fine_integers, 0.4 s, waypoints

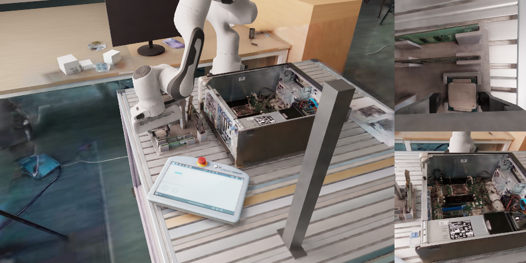R 576 -106 32, -13 13 -98, 64 -74 -18, 56. Camera 1487 402 812, -74 -28 -60, -36 93 0
57585,-10555,3204,-27869,-10399,1137,5554

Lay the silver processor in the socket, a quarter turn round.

57950,-10479,2384,-27798,-10475,1045,5864
